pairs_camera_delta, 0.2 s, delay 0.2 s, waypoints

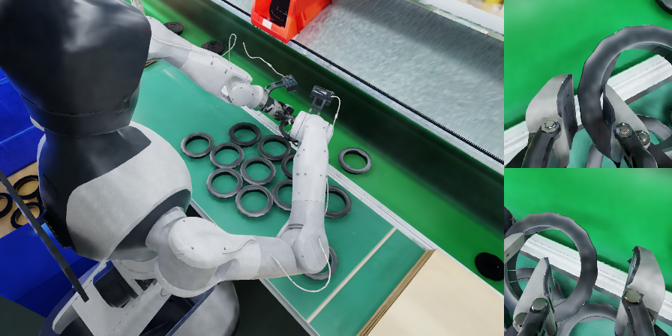R 208 -147 1128, 20 -20 96, 91 41 -11, 46. L 142 -183 1206, 76 29 58, 28 66 -70, 20. Camera 938, 0 -61 -80

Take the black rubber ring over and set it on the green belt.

R: position x=-5 y=+9 z=+17 rotation rx=+0.1 ry=-0.1 rz=-0.1 grip=+1 | L: position x=+0 y=+0 z=+0 rotation rx=+0.0 ry=+0.5 rz=+0.3 grip=-20
